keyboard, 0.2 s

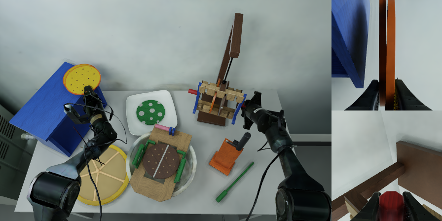R 302 756 471, -3 68 74, -23 71 -66, 17. L -310 686 503, -42 0 91, -1 -100 -1, 11. Camera 944, -2 86 51, 100 2 0

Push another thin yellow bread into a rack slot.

R> x17 L> x11
